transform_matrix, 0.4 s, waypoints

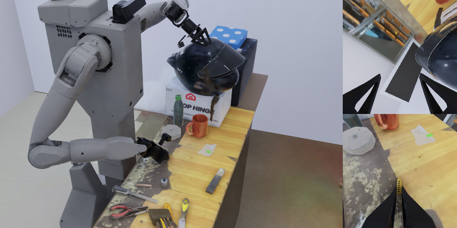R 312 -55 24, 32 62 -72, 89 -46 -1, 12. L 415 223 535, 78 1 -62, -40 78 -49, 89. Camera 855 -1446 1308, -29 77 -56, 94 35 0
right matrix: 0.333 0.889 0.315 0.312 0.634 -0.459 0.623 -0.055 0.698 -0.008 -0.716 0.024; gripper: 0.012
left matrix: -0.478 -0.400 0.782 0.415 -0.630 0.777 0.013 0.223 -0.613 -0.486 -0.623 0.535; gripper: 0.089

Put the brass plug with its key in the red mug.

right matrix: 0.310 0.894 0.322 0.314 0.623 -0.447 0.642 -0.051 0.718 0.002 -0.696 0.052; gripper: 0.001
left matrix: -0.477 -0.400 0.782 0.415 -0.630 0.777 0.013 0.223 -0.613 -0.486 -0.623 0.536; gripper: 0.088
